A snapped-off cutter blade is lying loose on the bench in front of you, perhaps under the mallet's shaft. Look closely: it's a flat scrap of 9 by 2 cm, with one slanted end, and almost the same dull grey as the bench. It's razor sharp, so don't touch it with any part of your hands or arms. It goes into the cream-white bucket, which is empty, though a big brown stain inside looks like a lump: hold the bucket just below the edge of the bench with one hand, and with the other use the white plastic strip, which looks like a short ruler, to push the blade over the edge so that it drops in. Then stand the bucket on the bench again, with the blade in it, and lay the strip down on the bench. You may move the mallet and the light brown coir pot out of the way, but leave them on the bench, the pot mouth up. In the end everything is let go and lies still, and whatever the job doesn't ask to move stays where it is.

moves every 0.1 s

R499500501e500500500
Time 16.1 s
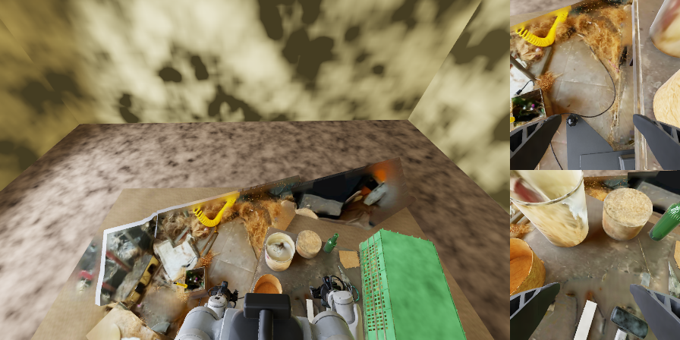C545 R581794321486584553597501523083e567738213 L456820324511584554598500481083e442739216

R497502504501500500500e500501501
R494503507502501501500e499502502
R489505511503501502500e499502503
R486507514504502502500e500503504
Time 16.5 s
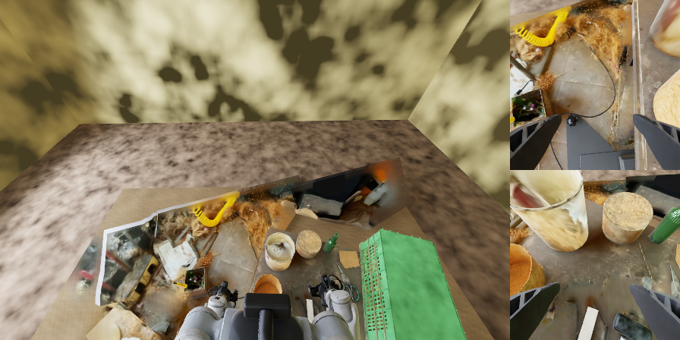C545 R579796324487582556598501521083e567739213 L456820324511584554598500481083e442739216

R483508516504503502500e499504505
R480509516504503503500e499505506
R478510517504503503500e499505506
R476512516503505503500e499505507
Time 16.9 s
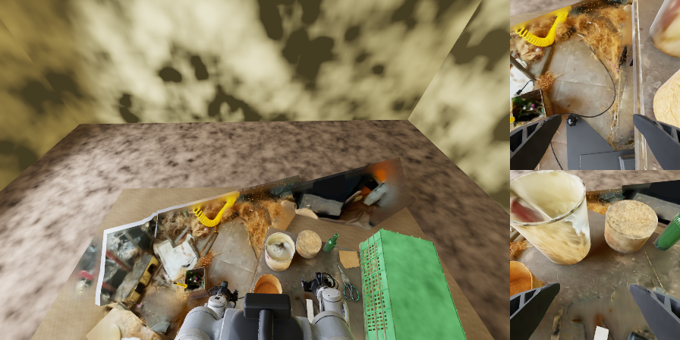C545 R572800331488578562599503515083e567741215 L456820324511584554598500481083e442739216

R474512516503506503500e499506507
R472514513503506504500e499506507
R472515510501506504500e499506508
R472517506499507503500e499506509
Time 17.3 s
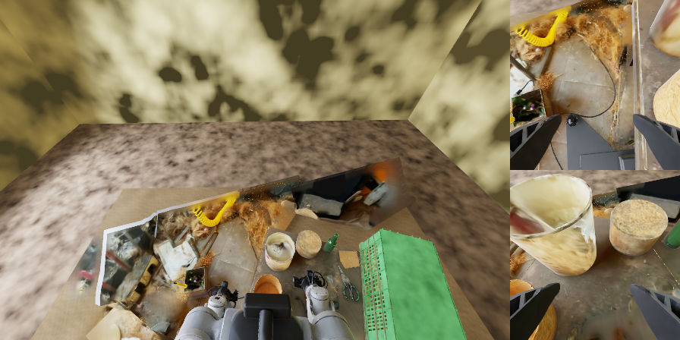C545 R562806337492575565600507504083e566743218 L456820324511584554598500481083e442739216

R471518504499507503500e499506509
R470520499497507502500e498505508
R472521494495508501500e498505508
R472520490495507501500e499505508
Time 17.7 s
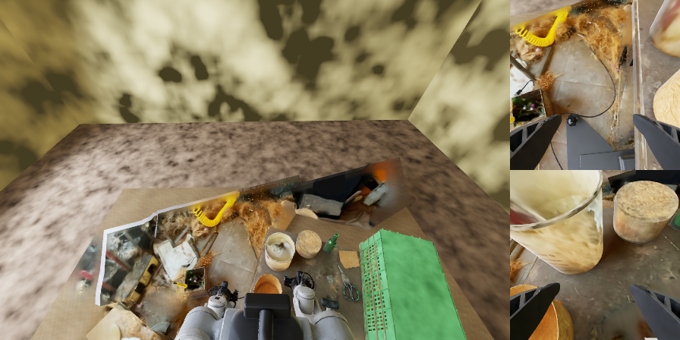C545 R551814336498578562599509491083e565745222 L456820324511584554598500481083e442739216

R473520486494506501500e499504507
R476520482492506500500e499504507
R478519480492505499500e499504507
R480517479492504498500e499504506
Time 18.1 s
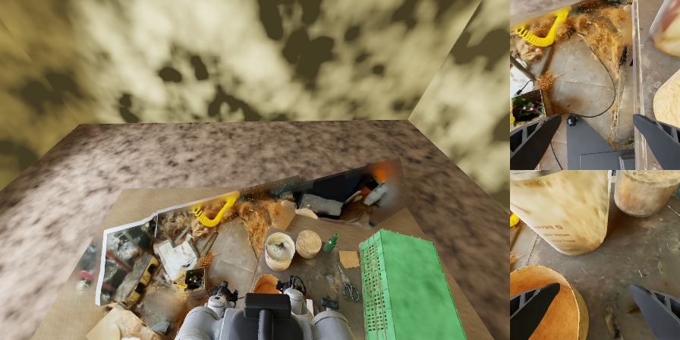C545 R543821330504584554598508481083e565746224 L456820324511584554598500481083e442739216

R482515478492503498500e499503506
R485513480493503498500e499503505
R488511482494502497500e500502505
R491508485495501498500e500502504
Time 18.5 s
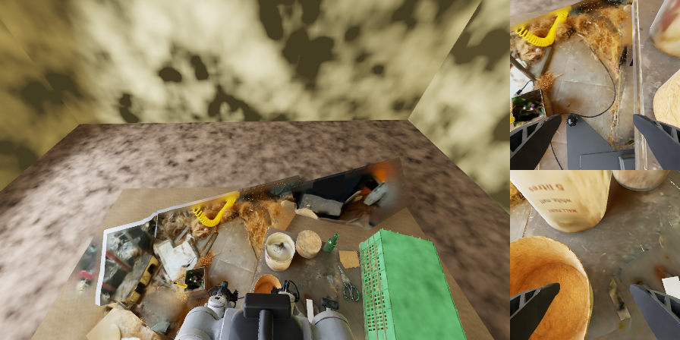C545 R537827321509589544597502475083e565747226 L456820324511584554598500481083e442739216

R493506488496501499500e500501502
R497504493e500501502
R498501498e500500501
hold
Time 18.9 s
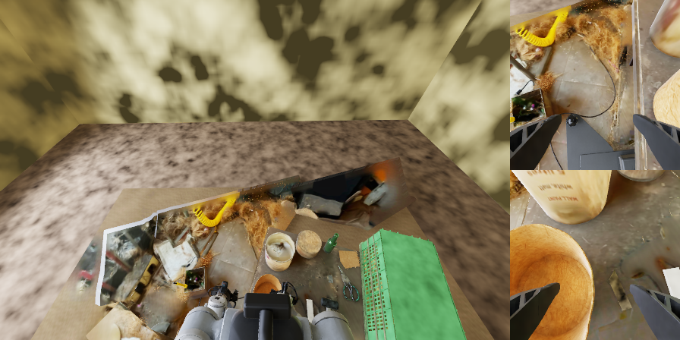C545 R535828318510591541597501474083e565748226 L456820324511584554598500481083e442739216

hold
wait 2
R500506500499500499462
R500512500498500500462
R499515500498500500477
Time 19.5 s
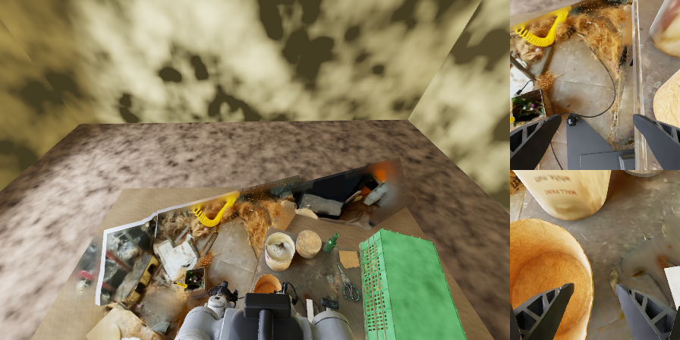C545 R535831317511591539597500475048e564748228 L456820324511584554598500481083e442739216

R499515501498500500495
R500511501
R500511501
R500513500
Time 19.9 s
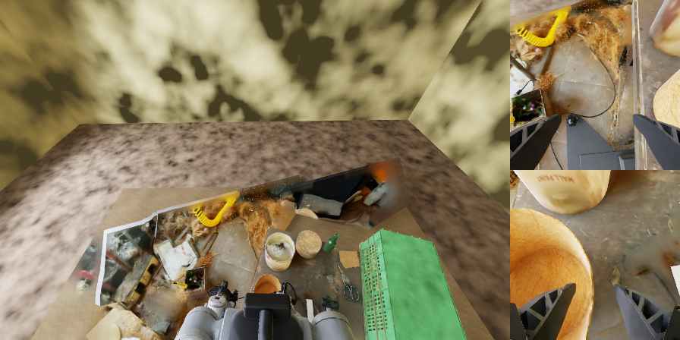C545 R535837317511592538597499475046e564749230 L456820324511584554598500481083e442739216

R500514500
R499514500
R499513501
R499507501500500500460
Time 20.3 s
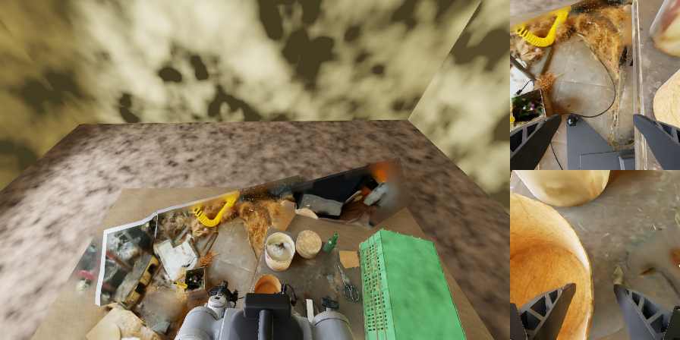C545 R535842317511592538597499475038e564750232 L456820324511584554598500481083e442739216

R499502501500500500460
R499500500500500500470
R499500500500500500489
R500500500500500500493
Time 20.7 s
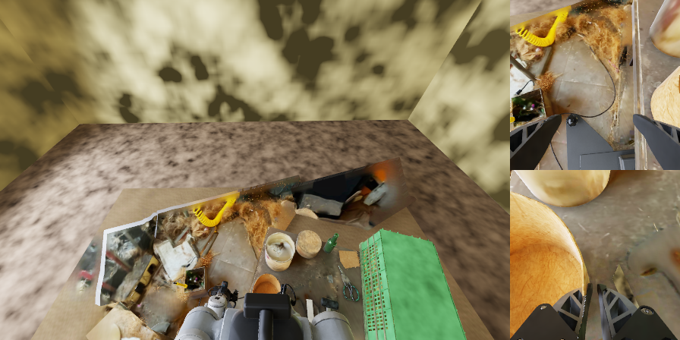C545 R535842318511592538597499475008e564750232 L456820324511584554598500481083e442739216

R500500500500500500493
R500500500500500500493
R500489500
R500478500
R515474497500503500494
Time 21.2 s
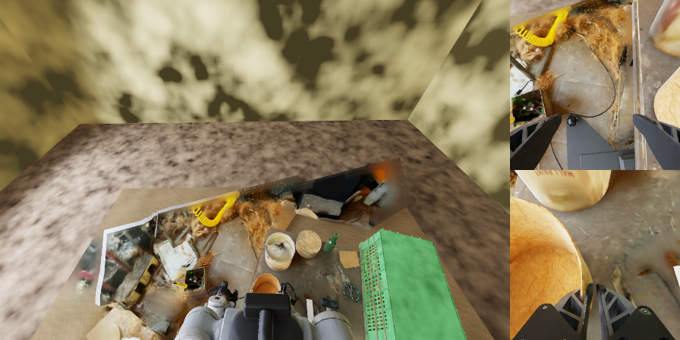C545 R536836317511592538597499474006e564749230 L456820324511584554598500481083e442739216

R529475494500506501495
R538476493500507500495
R537476492501507500495
R537476492501507500495
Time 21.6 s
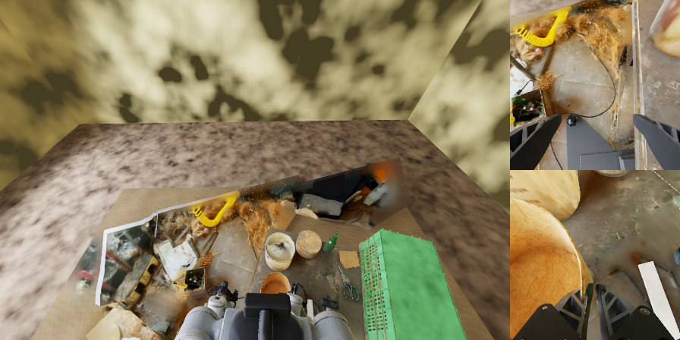C545 R549826314514592537594500465006e568745222 L456820324511584554598500481083e442739216

R537477492500507500495
R523486496500504499495
R508495498
hold
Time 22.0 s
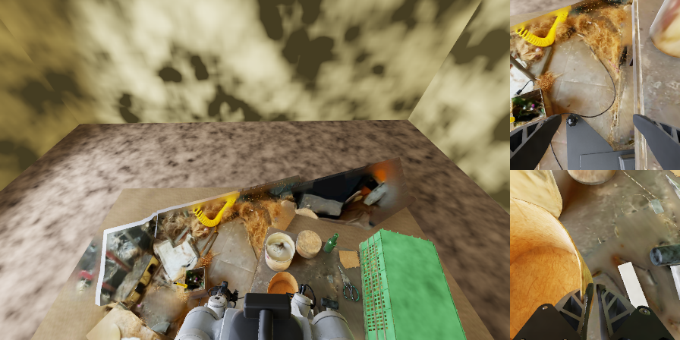C545 R557822312516592536592499461006e571742219 L456820324511584554598500481083e442739216

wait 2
R506504503e501502503
R522514512499503499495e504507512
R546525524499507497495e507513525
R565529535499510497495e510515534
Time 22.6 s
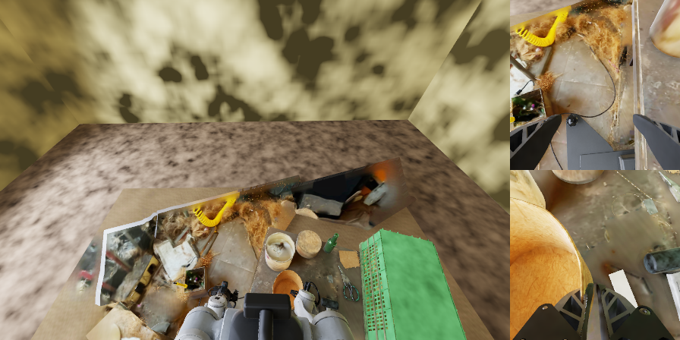C545 R569829318519592533590497456006e573745225 L456820324511584554598500481083e442739216

R577528540500514498495e512515540
R581521542501516499495e512513542
R574514537502516501495e511509539
R560507529502514502495e509506532
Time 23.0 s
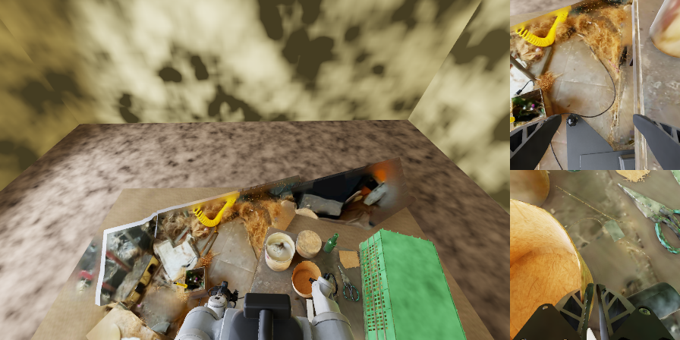C545 R599838331525592529578498438006e578749239 L456820324511584554598500481083e442739216

R538503518502509502495e505503520
R515500508501504501495e502501508
R503500502
hold
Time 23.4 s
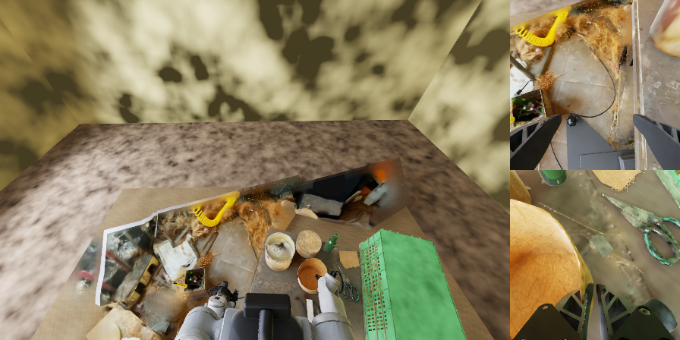C545 R605838334526592529574500433006e579750244 L456820324511584554598500481083e442739216

hold
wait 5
R500505501
R500509501501500500495
R500508501
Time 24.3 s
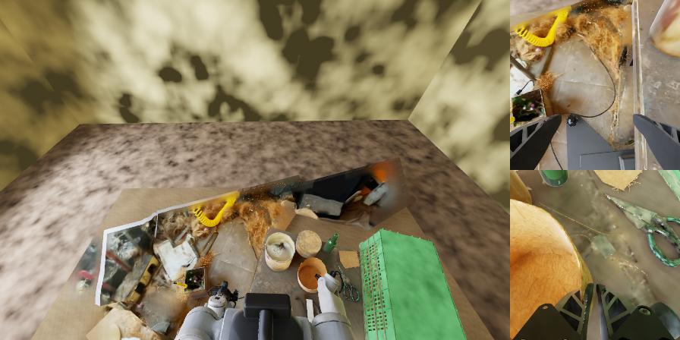C545 R605840335526592530574501433006e579750245 L456820324511584554598500481083e442739216

R500508498
R500505498500499500540
R500503498499499500540
R501501499500500500539
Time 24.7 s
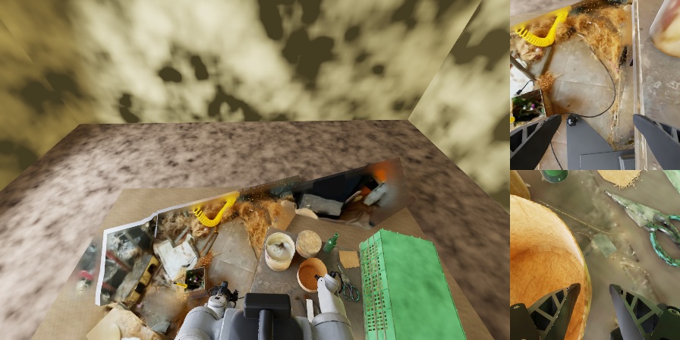C545 R605841334525592530575501434042e579750245 L456820324511584554598500481083e442739216

R500501499500500500519
R500500499500500500506
hold
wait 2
R500476499
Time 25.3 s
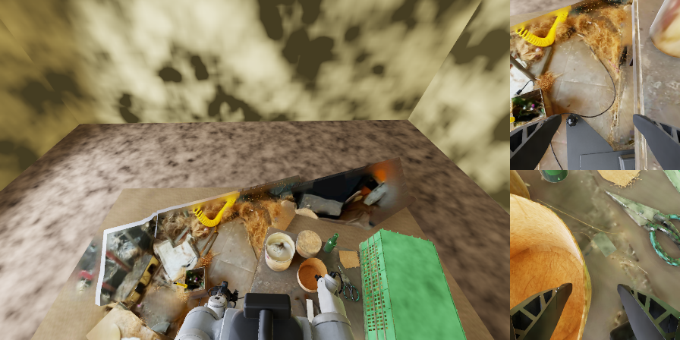C545 R605840334525592529575500434054e579750243 L456820324511584554598500481083e442739216

R500451499
R493451485504495498500
R483463467507489497500
R487484471503492499500e512479461
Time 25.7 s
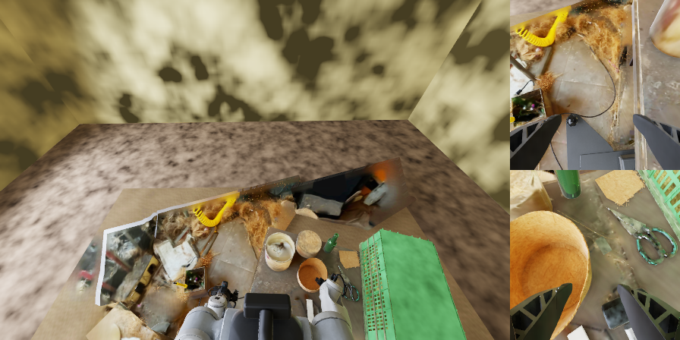C545 R601824327525590536580502441054e580745230 L456820324511584554598500481083e442739216

R497495489e508491488
hold
hold
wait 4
R500502499501500499500e499500498
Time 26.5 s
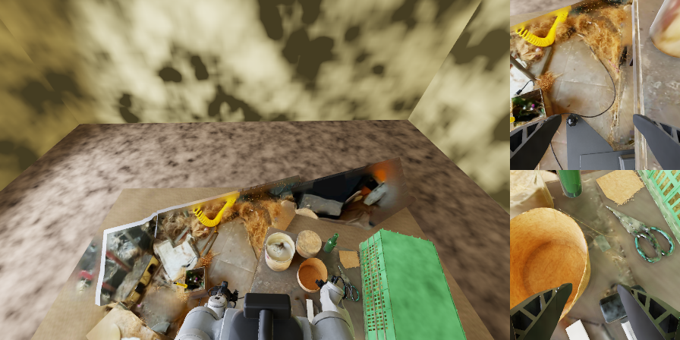C545 R601823325525590537581502441054e582743227 L456820324511584554598500481083e442739216

R503508495502501498500e496499495
R507517489504502498500e492499490
R509525481505502497500e487498485
R510529473505501495500e484496481
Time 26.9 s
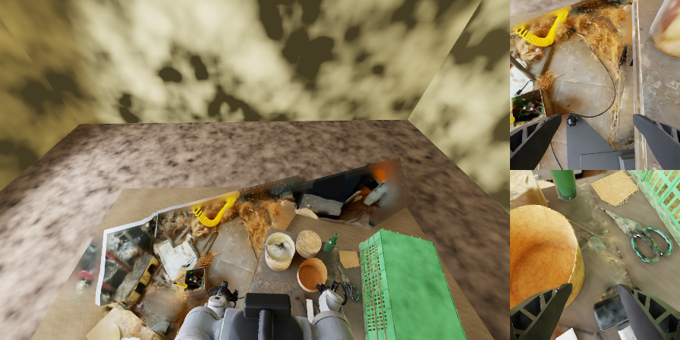C545 R604829322530585544580502441054e578742223 L456820324511584554598500481083e442739216

R508530468506498493500e482494479
R501530463506494493500e480492477
R492530457505489494500e478490476
R482528453504485495500e478489477
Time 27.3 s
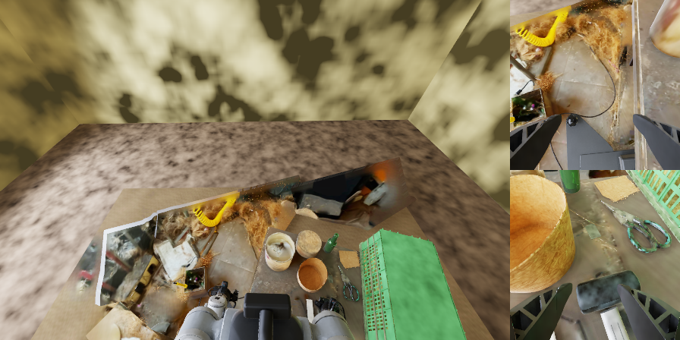C545 R601840308531576557588500452054e570739214 L456820324511584554598500481083e442739216

R471526449503482496500e479488478
R462523448501480498500e480487480
R457520448499481500500e482488483
R460516453499483502500e485489486
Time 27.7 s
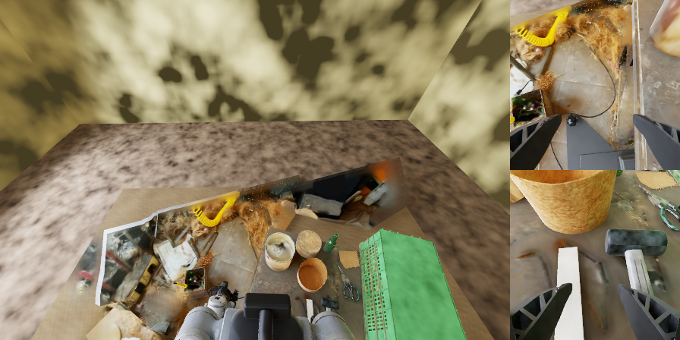C545 R587847292517573566597498477054e562735207 L456820324511584554598500481083e442739216

R466512462499486502500e488492490
R481507475498492501500e493495494
R493503489e497498497
R500501497
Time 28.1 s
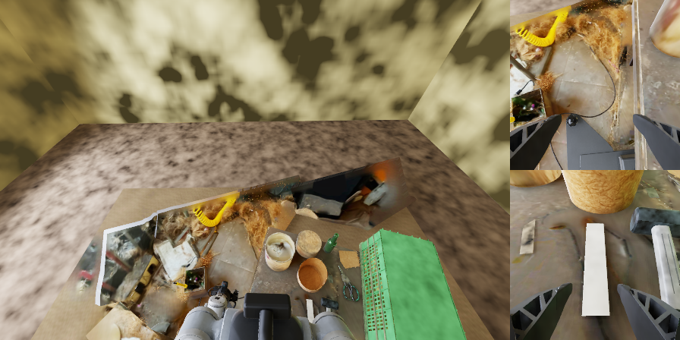C545 R576850282506574566600500490054e559732205 L456820324511584554598500481083e442739216

hold
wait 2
R500502499
R500503500
R500503501
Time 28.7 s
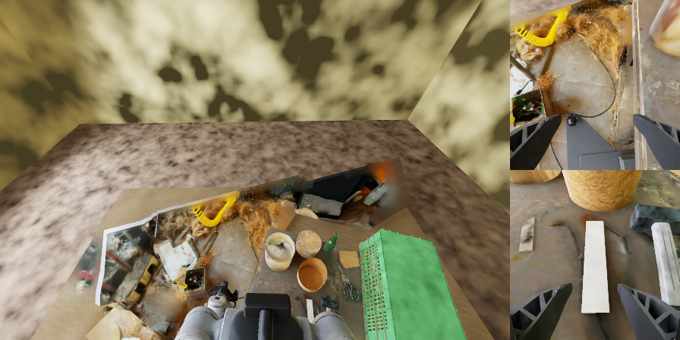C545 R576851282507575566600500490054e559732205 L456820324511584554598500481083e442739216

R500503502
R500504501
R500504501
R500504501
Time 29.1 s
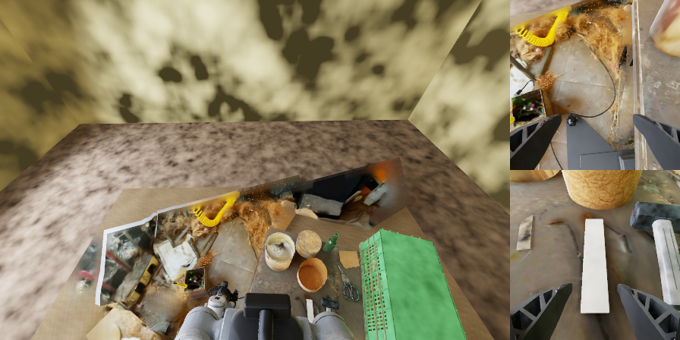C545 R577852281507575566600500490054e559733206 L456820324511584554598500481083e442739216

R500504501
R500504501
R500503501
R500503501
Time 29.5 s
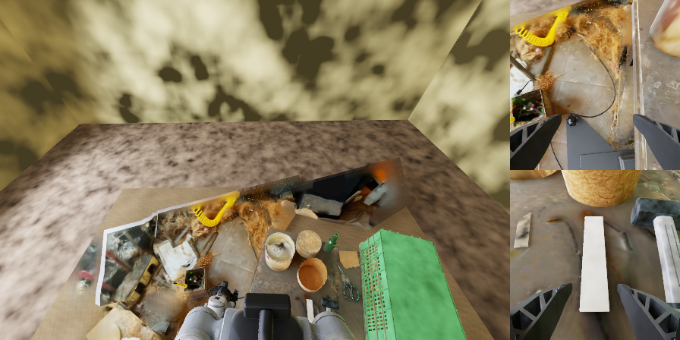C545 R577854281507575566599500490054e559734207 L456820324511584554598500481083e442739216

R500504501
R500504502
R500504502
R499503502
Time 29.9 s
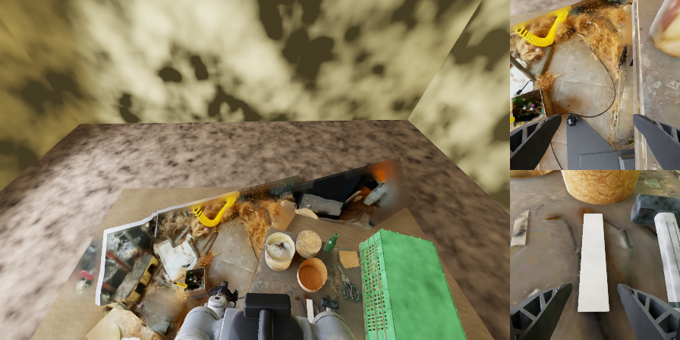C545 R577855281507575566599500490054e559735208 L456820324511584554598500481083e442739216

R499504501
R499504501
R500503501
R500503502
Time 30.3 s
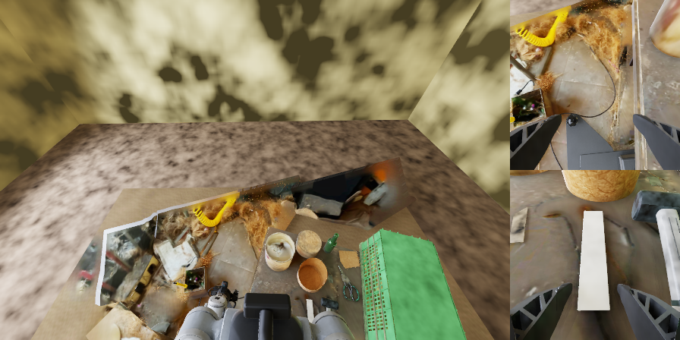C545 R577856281507575566599500490054e559736209 L456820324511584554598500481083e442739216

R499504502
R499504502
R499504501
R499503501
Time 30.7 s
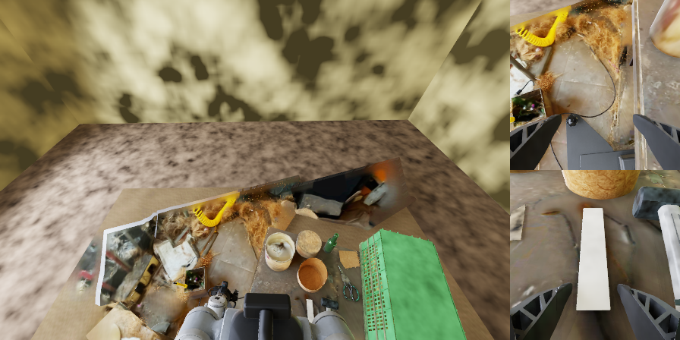C545 R577858281507575566599500490054e559737210 L456820324511584554598500481083e442739216

R499503502
R499503502
R499503502
R499503501
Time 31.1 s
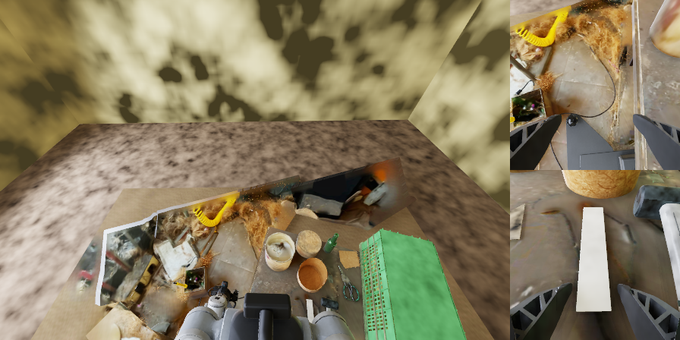C545 R577859281507574567599500490054e559738211 L456820324511584554598500481083e442739216

R500500500
R500500500
hold
hold
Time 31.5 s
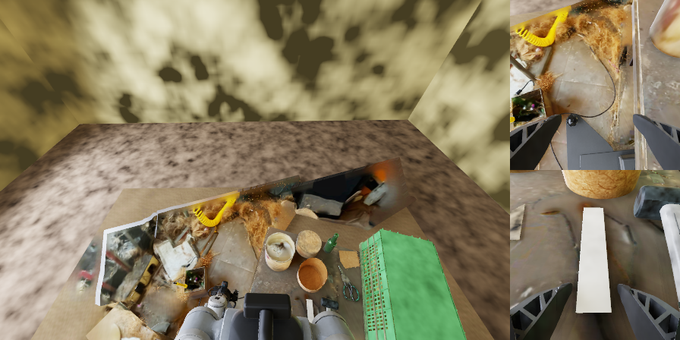C545 R577859282507574567599500490054e559738211 L456820324511584554598500481083e442739216

hold
hold
R500500499500500500460
R500500500500500500460
R500500500501500500460
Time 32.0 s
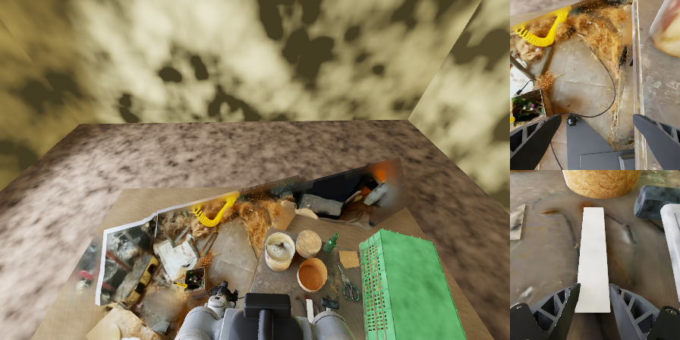C545 R577859282507574567600500490033e559738211 L456820324511584554598500481083e442739216

R500500500501500500468
R500500500500500500468
R500500501500500500468
R500494500
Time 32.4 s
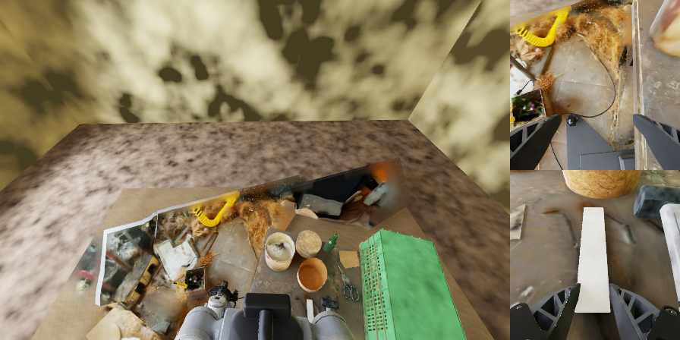C545 R577858282507574567600500490033e559737210 L456820324511584554598500481083e442739216

R500488500
R500466500
R501447500
R502439499
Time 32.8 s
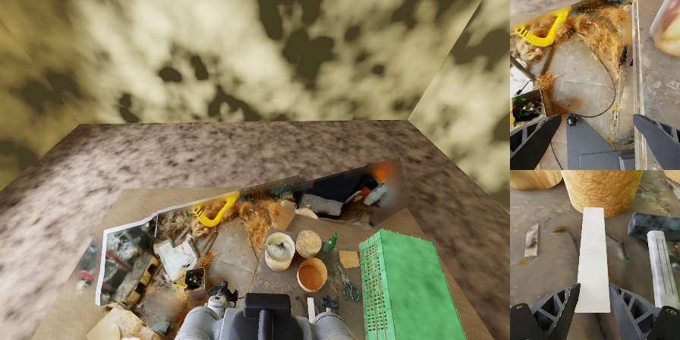C545 R577847282506575566600500491033e559730203 L456820324511584554598500481083e442739216

R501438499
R501463500
R502487500
R502499500
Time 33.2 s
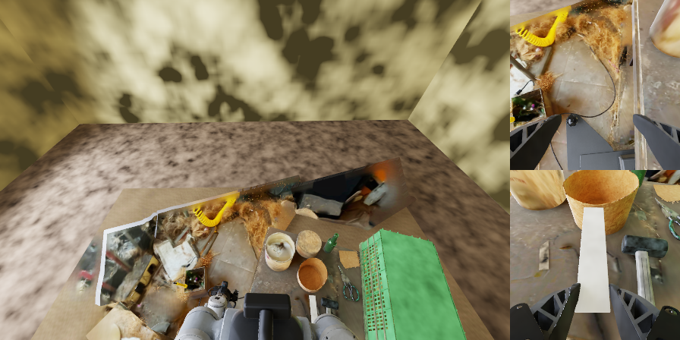C545 R577831281506574567600500491033e558719195 L456820324511584554598500481083e442739216

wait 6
L503499503501500499500e500501502
L514497512503500497500e499505507
L528493525505501494500e499511514
L541488537507502491500e498516522
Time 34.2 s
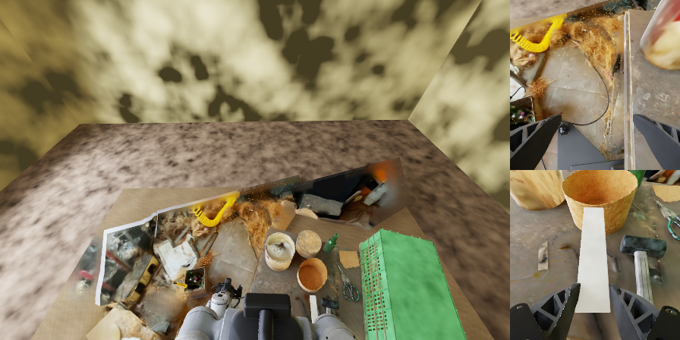C545 R577831281506574567600500490033e558719195 L465818331517580558598494480083e442742220

L552482545508502488500e497519529
L561477548509502486500e497520535
L567471549509503486500e497520541
L572468547508505486500e496519548
